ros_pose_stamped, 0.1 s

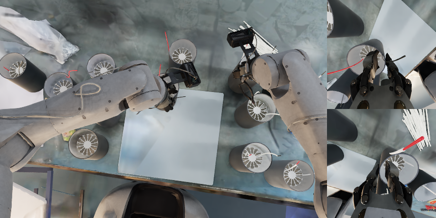R 568 -193 140, 31 16 -94, 44 -90 0, 16. L 442 18 138, 18 -29 -94, -85 -52 0, 16. Camera 239 7 928, 21 3 -98, 16 -99 0
right_pose: {position: {x: 0.5680, y: -0.1927, z: 0.1398}, orientation: {x: -0.959, y: -0.224, z: -0.170, w: 0.041}}
right_gripper: {position: 0.0158}
left_pose: {position: {x: 0.4417, y: 0.0182, z: 0.1381}, orientation: {x: 0.860, y: -0.480, z: 0.149, w: 0.085}}
left_gripper: {position: 0.0160}

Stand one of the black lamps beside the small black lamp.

right_pose: {position: {x: 0.5680, y: -0.1927, z: 0.1397}, orientation: {x: -0.959, y: -0.224, z: -0.169, w: 0.041}}
right_gripper: {position: 0.0000}
left_pose: {position: {x: 0.4418, y: 0.0185, z: 0.1351}, orientation: {x: 0.860, y: -0.480, z: 0.149, w: 0.084}}
left_gripper: {position: 0.0120}
